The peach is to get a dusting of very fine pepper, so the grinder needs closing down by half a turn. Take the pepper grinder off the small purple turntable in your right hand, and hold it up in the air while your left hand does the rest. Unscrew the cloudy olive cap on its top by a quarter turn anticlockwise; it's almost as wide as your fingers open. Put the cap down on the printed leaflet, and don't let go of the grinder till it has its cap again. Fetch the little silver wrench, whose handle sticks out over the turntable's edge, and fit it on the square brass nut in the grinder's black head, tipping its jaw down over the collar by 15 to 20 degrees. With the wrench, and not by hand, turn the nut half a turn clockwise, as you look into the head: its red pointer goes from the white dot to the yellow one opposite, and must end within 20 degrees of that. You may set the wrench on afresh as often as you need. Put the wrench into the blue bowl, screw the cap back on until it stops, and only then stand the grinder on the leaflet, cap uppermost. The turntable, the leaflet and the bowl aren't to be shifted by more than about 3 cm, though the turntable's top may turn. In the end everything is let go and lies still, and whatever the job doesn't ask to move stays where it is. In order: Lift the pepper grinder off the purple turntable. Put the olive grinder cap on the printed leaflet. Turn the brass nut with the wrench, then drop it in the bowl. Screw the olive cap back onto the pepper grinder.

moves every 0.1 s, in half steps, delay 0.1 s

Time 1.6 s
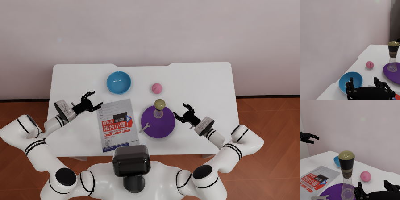C572 R543804337435538566570497571062e594721288 L441787348569539561558522421062e393704292

R459506461488470493500 L525458479498534519500
R475504480494482495500 L515474491498520512500
R475508495497490497500 L512480495500516510500
R470516501495492496500 L514482483495520512500
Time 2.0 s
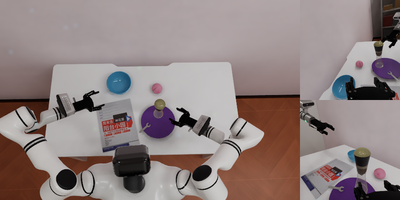C572 R537805331427545551557499582062e592716293 L445780344575548546539525411062e397691296

R467516502497492497500 L516476487498520512500
R477510502 L509482495501514508500
R486508504 L508486494499512507500
R489506507 L508488494499512507500
